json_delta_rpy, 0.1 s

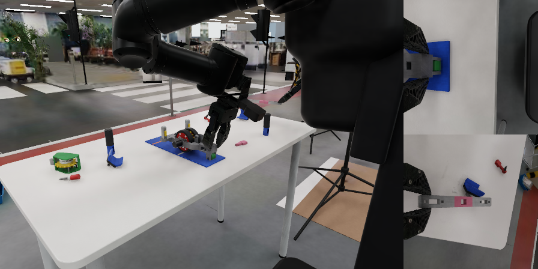R 408 -584 103, 66 25 -71, 35 -94 -1, 22. L 330 9 53, 29 1 -96, -2 100 0, 40. Camera -232 644 403, 65 -68 -34, -72 -70 0

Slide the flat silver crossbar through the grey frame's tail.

{"right": {"position": {"x": 7.6, "y": 12.2, "z": 6.6}, "rotation": {"roll": -0.3, "pitch": -0.3, "yaw": 2.5}, "grip": 0.00}, "left": {"grip": 0.00}}
